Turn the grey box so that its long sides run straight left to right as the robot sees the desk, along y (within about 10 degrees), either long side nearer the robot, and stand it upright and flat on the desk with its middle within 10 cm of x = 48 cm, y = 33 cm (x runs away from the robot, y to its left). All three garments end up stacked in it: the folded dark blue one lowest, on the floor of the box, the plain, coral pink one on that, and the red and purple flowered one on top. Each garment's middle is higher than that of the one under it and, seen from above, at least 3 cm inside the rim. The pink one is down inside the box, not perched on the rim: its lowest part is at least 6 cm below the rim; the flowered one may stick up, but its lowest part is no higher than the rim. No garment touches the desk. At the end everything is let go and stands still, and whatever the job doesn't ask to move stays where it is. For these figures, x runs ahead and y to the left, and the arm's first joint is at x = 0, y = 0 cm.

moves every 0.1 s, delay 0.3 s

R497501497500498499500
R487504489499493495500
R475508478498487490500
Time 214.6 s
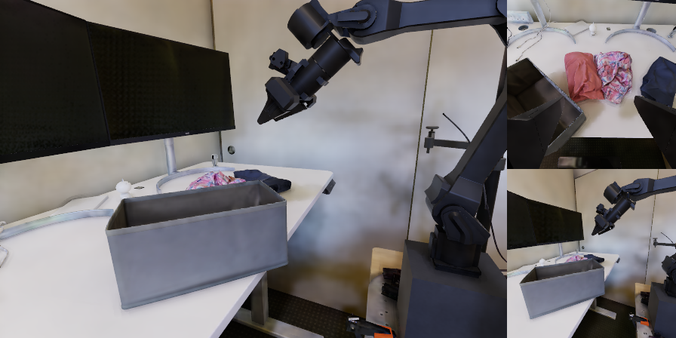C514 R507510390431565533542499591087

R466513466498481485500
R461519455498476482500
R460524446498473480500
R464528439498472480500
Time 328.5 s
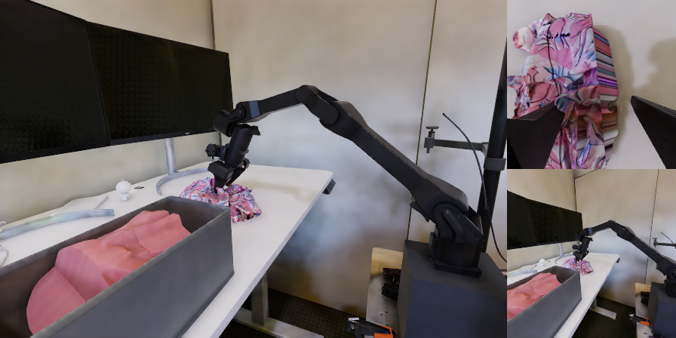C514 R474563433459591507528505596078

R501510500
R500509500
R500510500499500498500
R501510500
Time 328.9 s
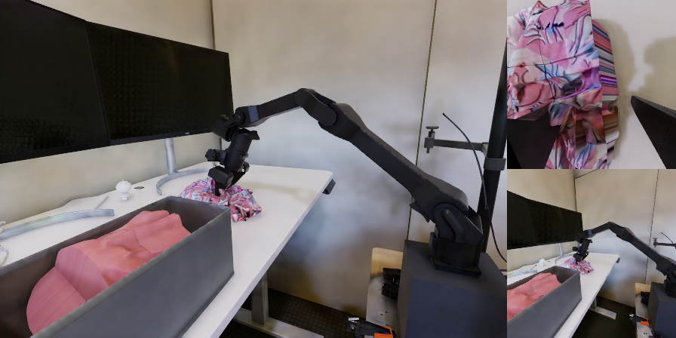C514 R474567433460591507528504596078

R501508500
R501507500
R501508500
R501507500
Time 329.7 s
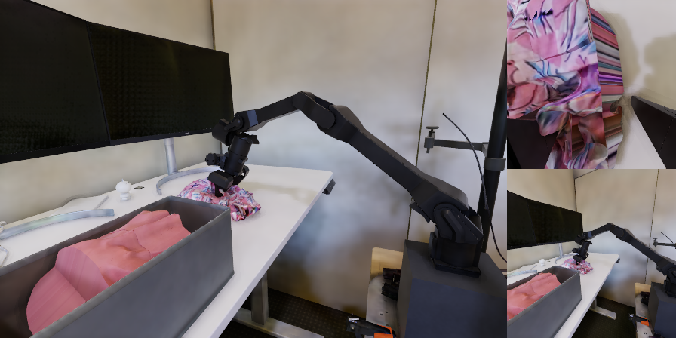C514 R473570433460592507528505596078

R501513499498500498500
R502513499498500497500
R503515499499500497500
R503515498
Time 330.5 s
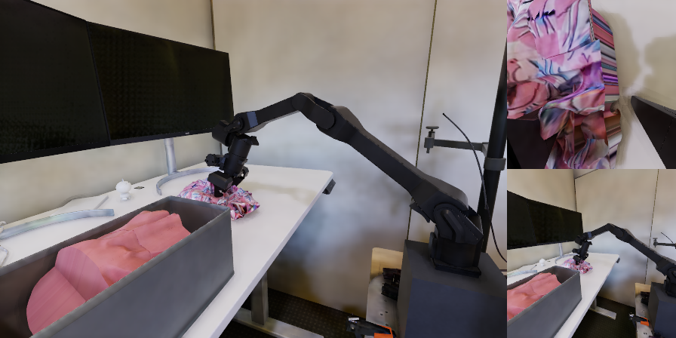C514 R473571433460591506528506596078

R504511499
R504511499
R504512499
R504511499
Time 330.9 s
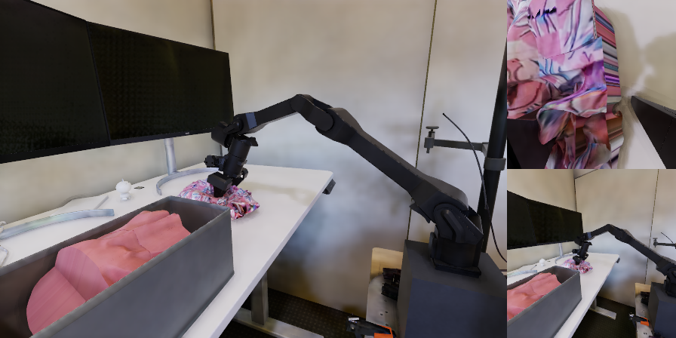C514 R472571433460591506528506596078

R504511499
R504511499
R504511499
R504511499
R504511499
R504511499
R503510498498500498487
R503510497498500498487
R503510497498501498500
R505511498498501497493
R503510495497500498489
R502510496497500498500
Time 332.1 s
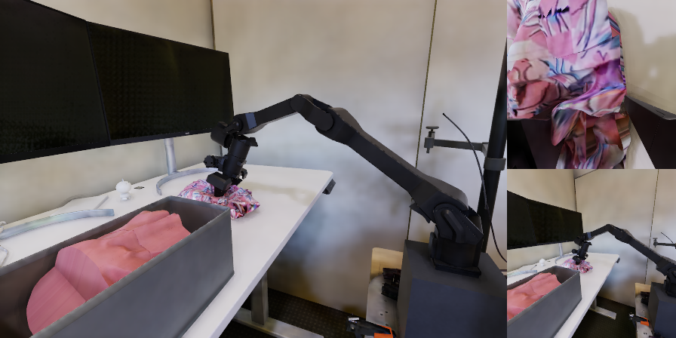C514 R472571432459591504527507596064

R503510497498501498492
R502509494498501498488
R503509495497500498500
R504510498498500498500
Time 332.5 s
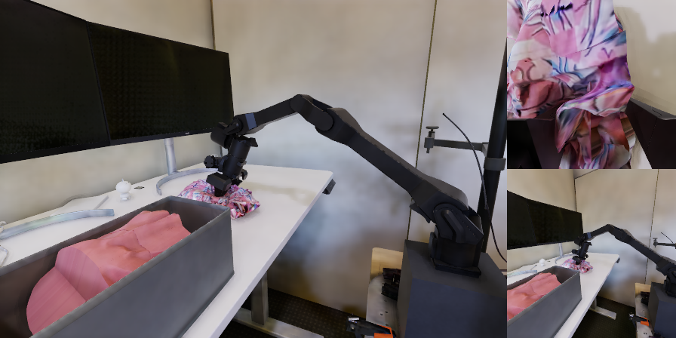C514 R472572431459591502527510596052

R503509499
R503509498
R503509499
R503509499
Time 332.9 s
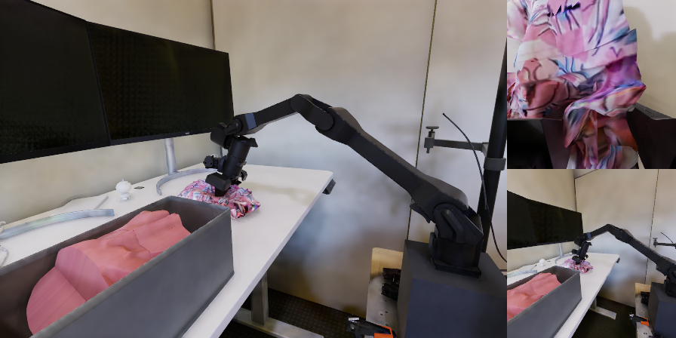C514 R472572430459591502527511596046

R503509499
R503509499
R503509499
R503509499
R503509499
R503509499
R503509499
R503509499
R502509497498501498493
R502509495497501498493
R501509495496500499487
R501509494496500499488
R502509495497500498490
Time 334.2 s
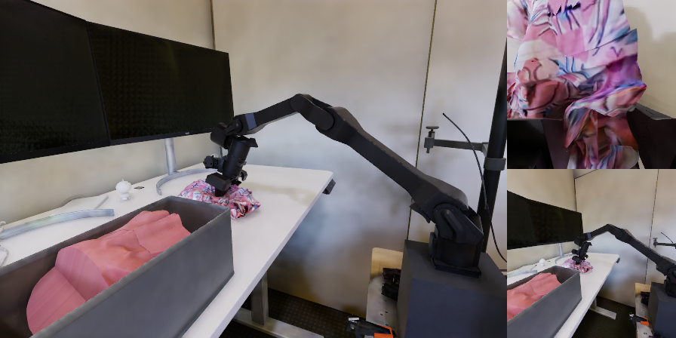C514 R472572430459591502528511595044

R502509496498500498492
R502509497498500498492
R502509496498500498492
R502509496
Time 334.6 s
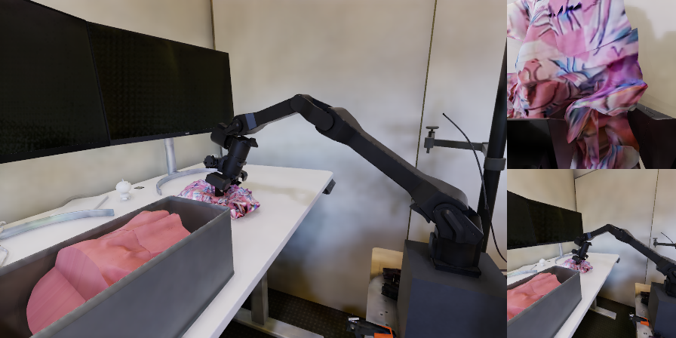C514 R472572430458591500528513595040

R502509496
R502510496
R502509496
R502509497
R502509496
R502508497
R502509497
R502509497
R502509496
R502509497
R503508498505499494490
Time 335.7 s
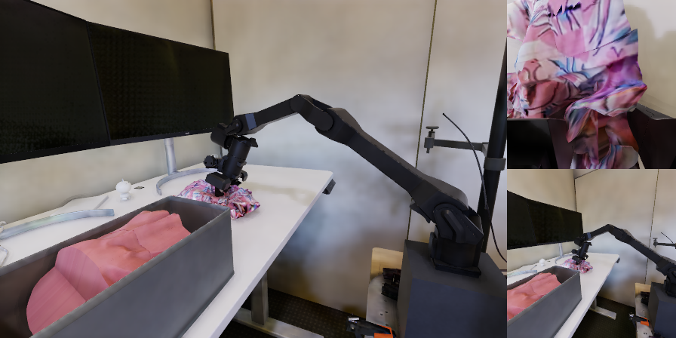C514 R472572430458591500529513595040

R503506499511499490490
R502505499516500489490
R503505499517500491504
R503506498518500492500
R504506498518501492500
R504506498518501492500
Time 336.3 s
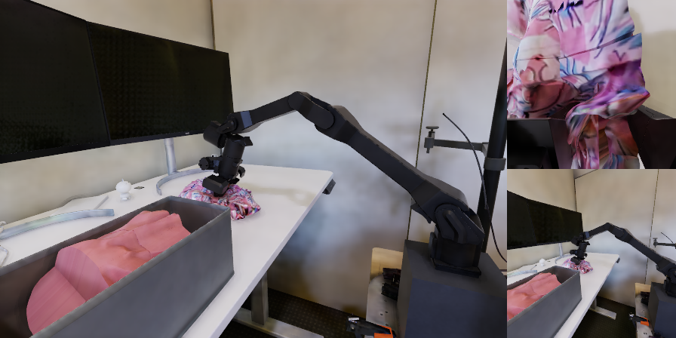C514 R472571429467593515528495596039

R504506499518501492500
R504508499510500494500
R504508500503500496500
R504510501499500497500
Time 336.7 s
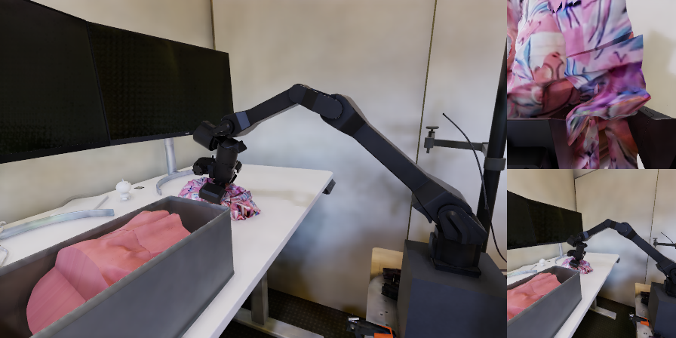C514 R471570429474588539526467591039

R504509499
R504509500
R504510499
R504509500
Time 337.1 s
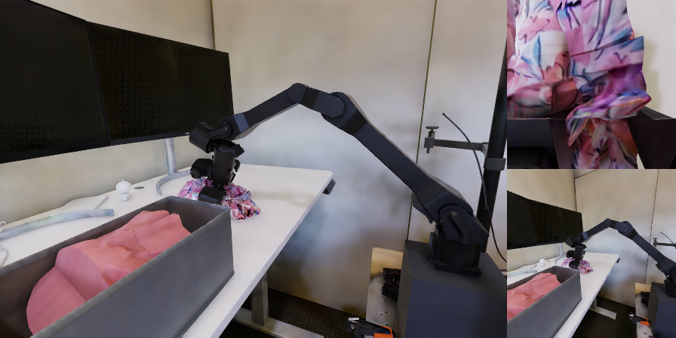C514 R471569430475586545525460588039

R504509500
R504509500
R504510499
R504509500
R504509500
R504509500
R504509501499500498514
R505508503499500498508
R505509503495501499511
R505510503491500500505
R505509504489500501506
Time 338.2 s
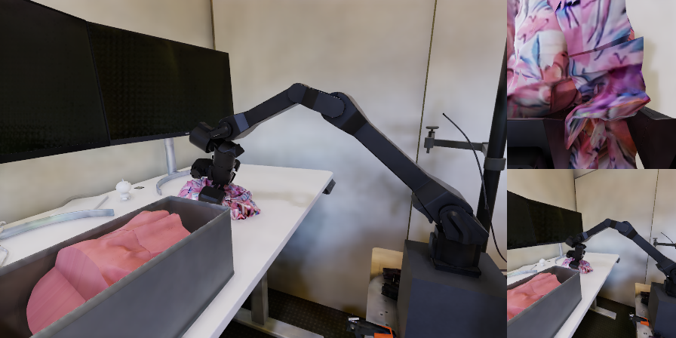C514 R472569430476586546525460588047

R505510502491500500500
R504511502490500501505
R504511502487501502505
R505511503486501502500
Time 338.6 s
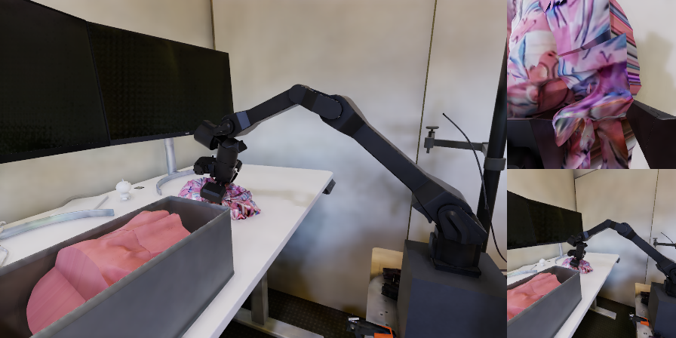C514 R472569431473589536526470592055

R504512500485500502500
R504513500484500503500
R503510500489500501500
R503510499491500502500
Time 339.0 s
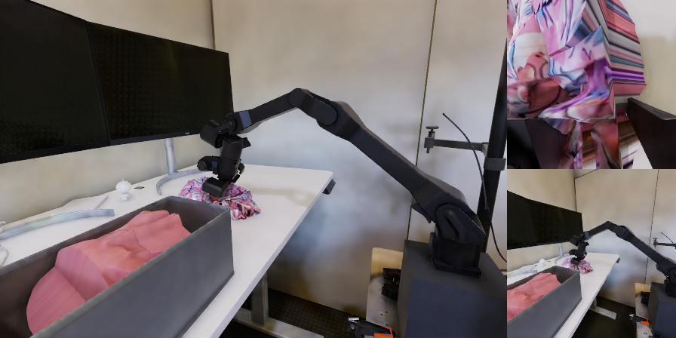C514 R472571432469593522528487595059

R503510499491500505500
R503510500493500504500
R503509499497500500500
R503507499
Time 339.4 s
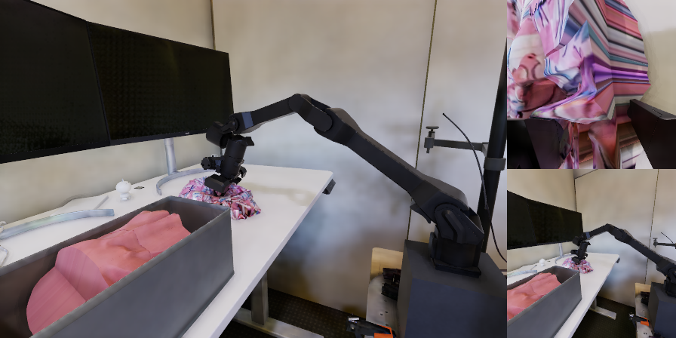C514 R472572431464593508528503596059

R503508499
R503507499
R503507499
R503507499
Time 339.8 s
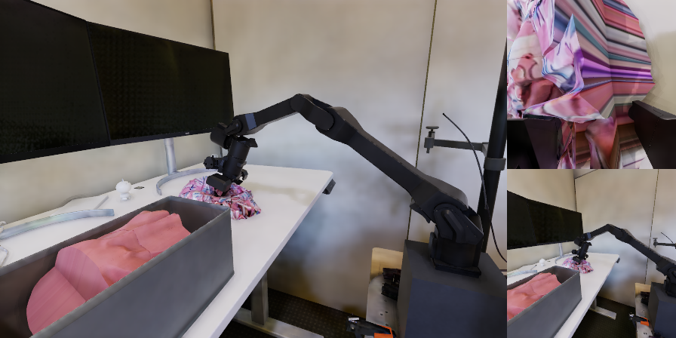C514 R472572431460592504528508596059

R503507499
R503508499
R502507499
R503507499
R503507499
R503508499
R502507497497500499490
R501508495496500499490
R501507496496500499500
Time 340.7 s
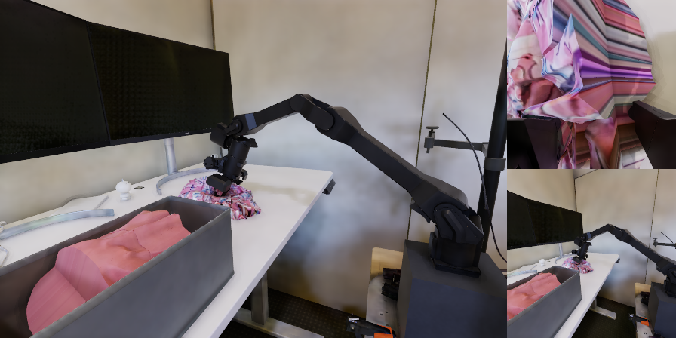C514 R472572431460592504528507596059

R502508496496501499490
R501508495496500499490
R502508495496500499491
R501507495497500499485
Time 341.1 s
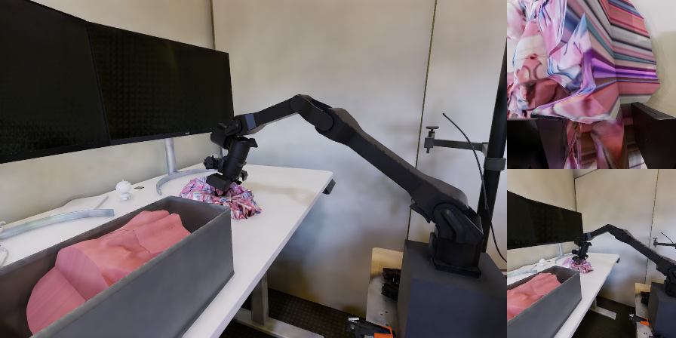C514 R472572430460592502528511595049

R501507493498500499485
R501507494499500498487
R501507495500500497478
R500506496502500496479
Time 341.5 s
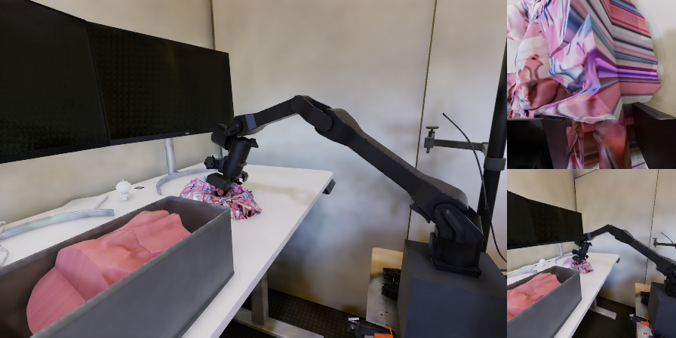C514 R472572429459591499528513595045

R501507496501499496479
R501507497
R501507497
R501506498
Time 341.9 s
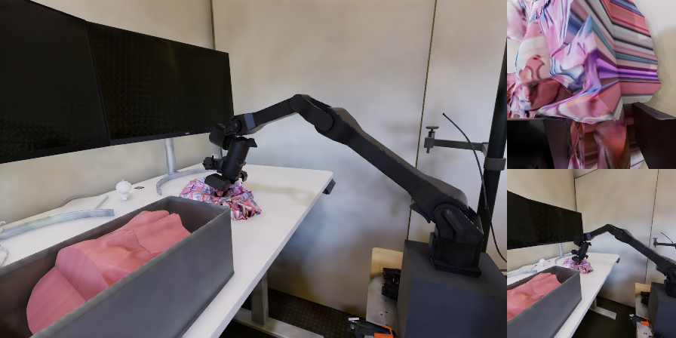C514 R472572429461592501529511595044

R502507497
R502507497
R501507498
R501507498
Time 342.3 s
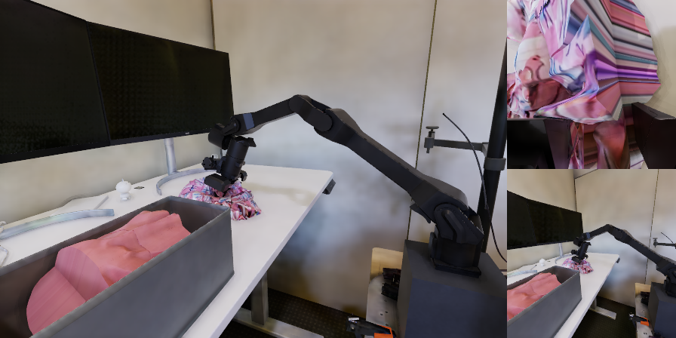C514 R472572428462592501529510595043

R501506498
R502507497
R502507497
R502507497
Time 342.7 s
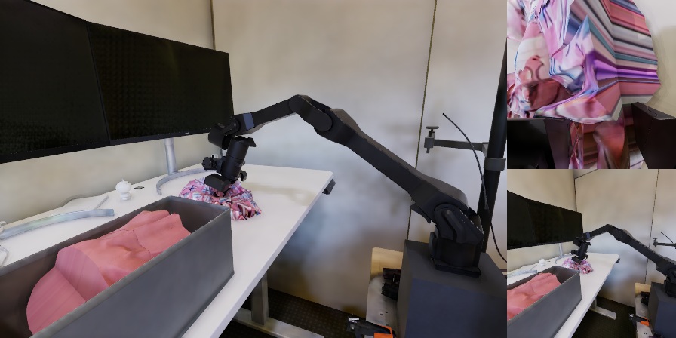C514 R472572428462593501529510595043

R501507498
R501507498
R501506498
R502507497
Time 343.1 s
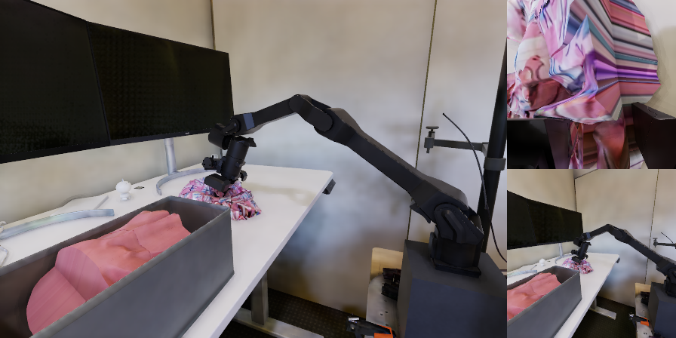C514 R472572428462592501529510595043

R502507497
R501507497
R501507498
R501507498
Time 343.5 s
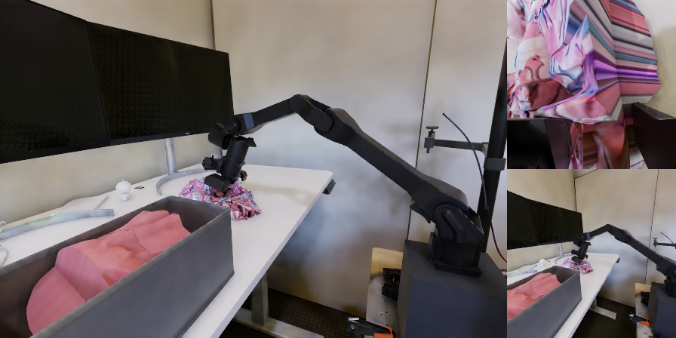C514 R472572428462592501529510595043

R501507498
R502507498
R502507497
R502508498
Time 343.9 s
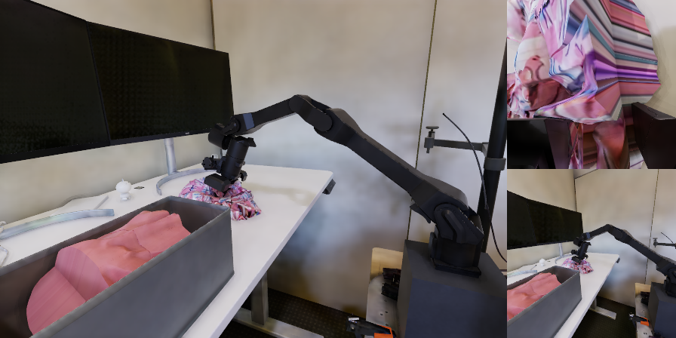C514 R472572428462593501529510595043

R502508498
R502507498
R502507498
R502506498
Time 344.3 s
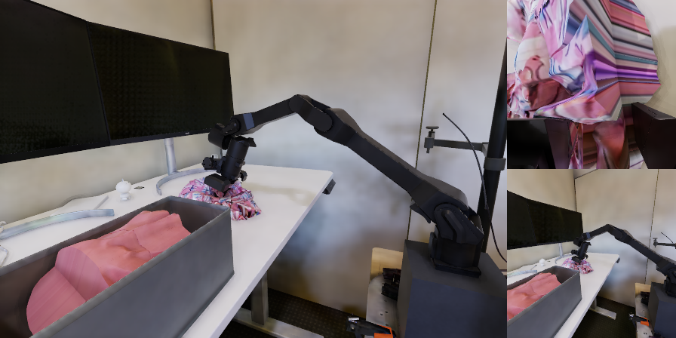C514 R472572428462592501529510595043

R501507497
R501507497
R502507498
R502501497
R503495496
R503494498
R503491499500500500490
R503487499501500501490
R504486499502500501490
R504486500
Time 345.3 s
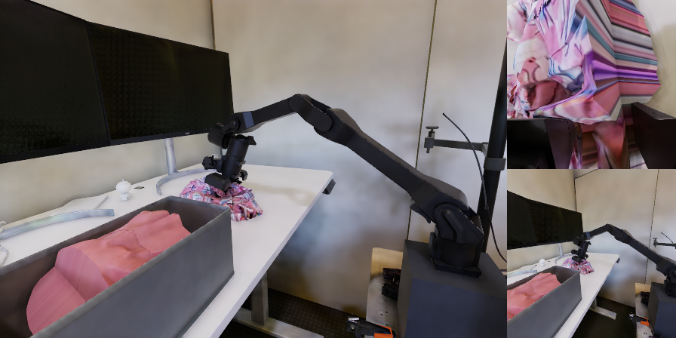C514 R473571427464593500528511595043

R504486499
R503486499
R502492500
R501497500
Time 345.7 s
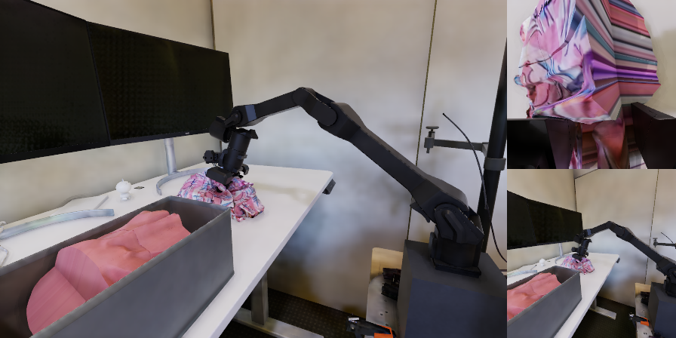C514 R474566427463593501528510595042

hold
hold
hold
hold
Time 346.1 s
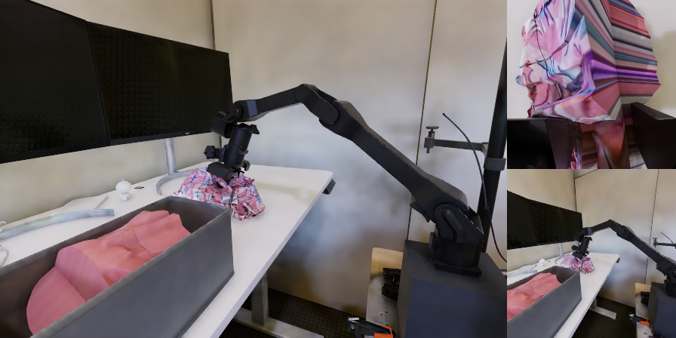C514 R475563427463593501528510595042

R499497499
R499495499
R500491500500500501490
R500490501501500502490
R500487501
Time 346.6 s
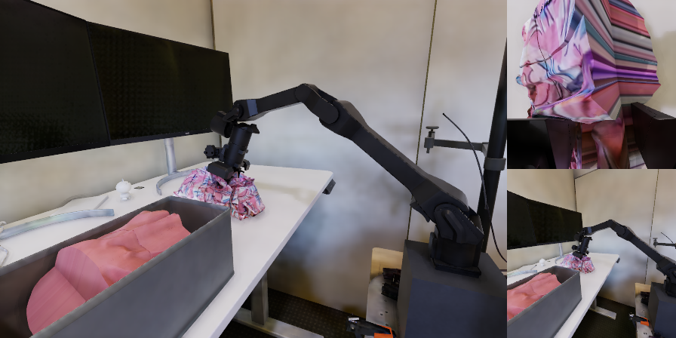C514 R475562427463593501528510595042

R500485500502500502490
R500490500
R500491500501500502490
R500488501502501503490
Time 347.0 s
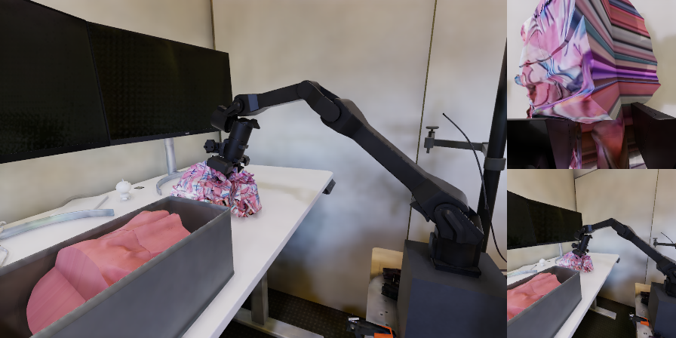C514 R475558427461592502528509596042

R500488501502500503490
R500489501
R500488501501500501490
R500489500
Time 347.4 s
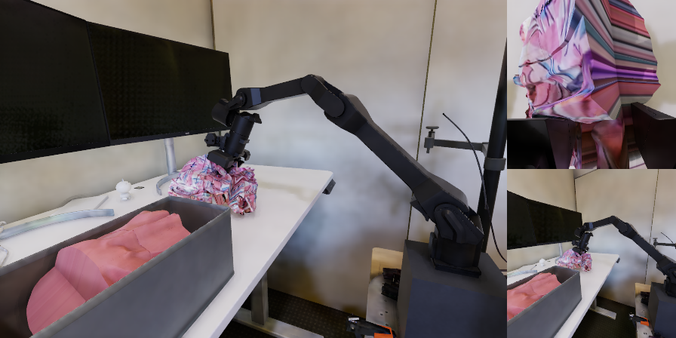C514 R475554427458591505528508596042

R500488500502500502490
R500486500503500503490
R500486500503500503490
R499489500503500503490
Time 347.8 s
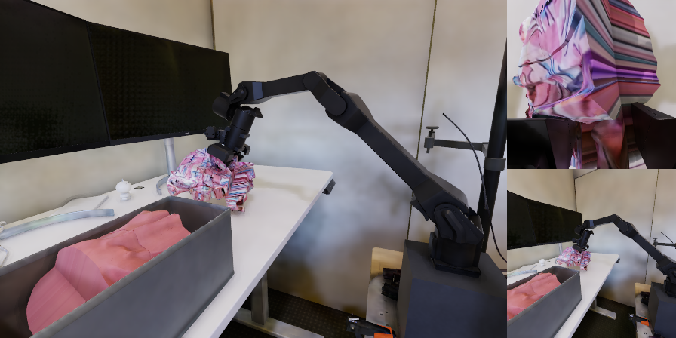C514 R475550427457590506528507596042

R500493501
R500494501
R500496500
hold
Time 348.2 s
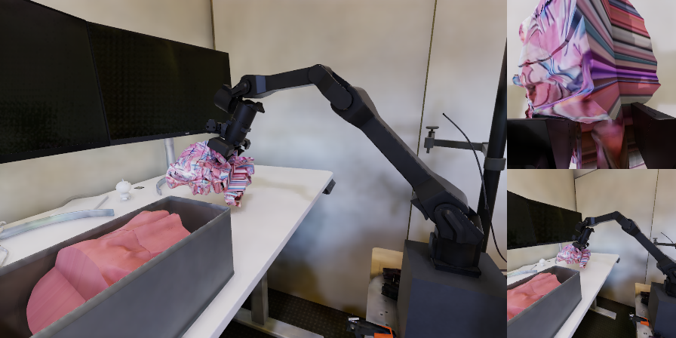C514 R474545427453588509527505596042

hold
hold
hold
hold
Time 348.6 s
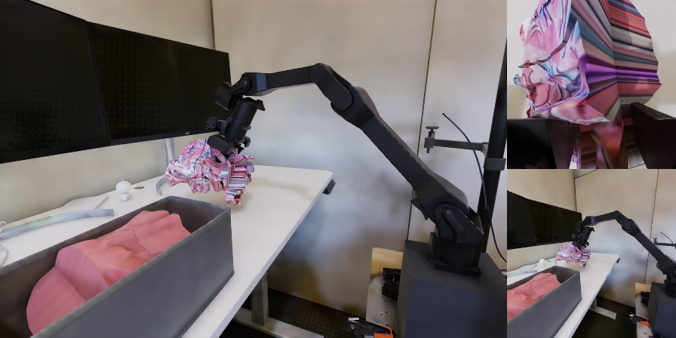C514 R474544427453588509527505596042

hold
hold
hold
hold
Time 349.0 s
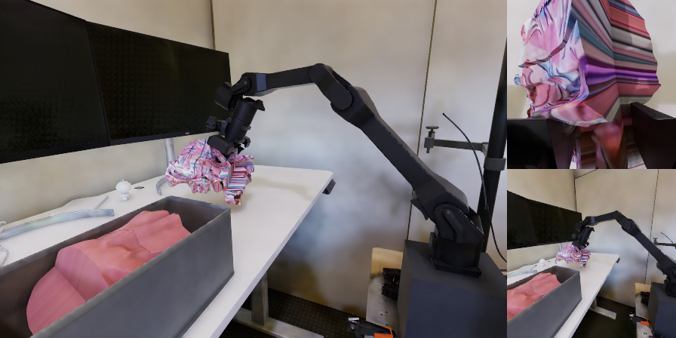C514 R474544427453588509527505596041

hold
R500498499
R500497497
R500492496500499502490
R500489494500498503490
R500487493501497504490
R499487493501497504490
R500489494501498503490
R500488493500498503490
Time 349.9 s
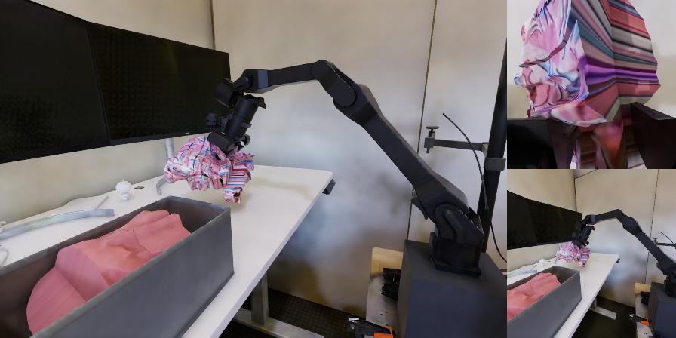C514 R474541426451587509526505597041

R500487492500497504490
R499486491500497504490
R499489492501498503490
R499490493501498503490
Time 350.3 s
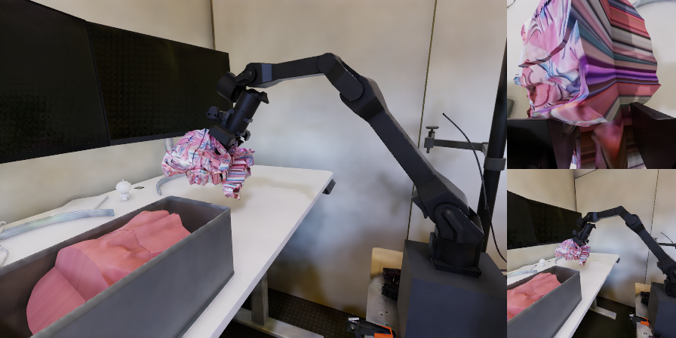C514 R474536423446584508522506597041

R500489492501497503490
R499487490500497503490
R499488490500497503490
R499491493500498503490
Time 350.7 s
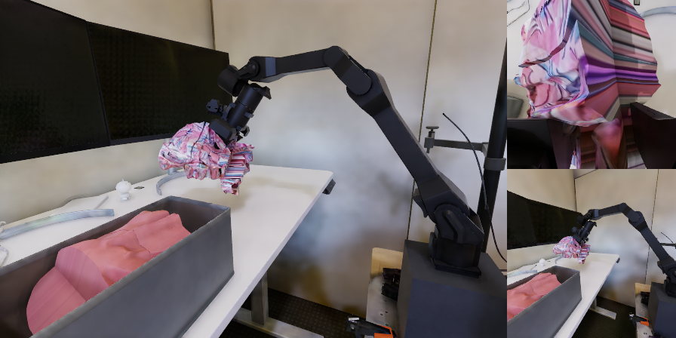C514 R473532420443582506519506598041

R499492492501497503490
R499491490501497503490
R499490488501496503490
R498490488501496503490
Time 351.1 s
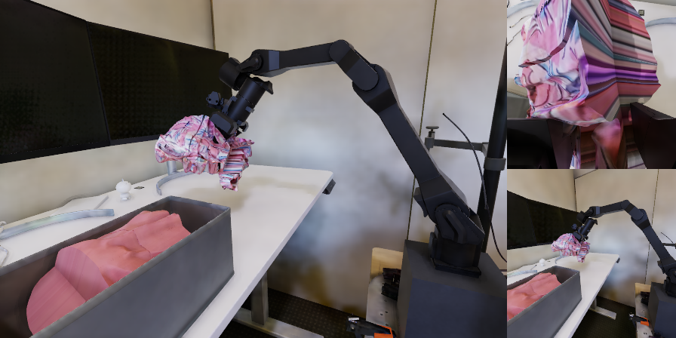C514 R473528417439579504515506599041

R499493492500497502490
R499493492500498502490
R498492489501497502490
R498491488502496502490
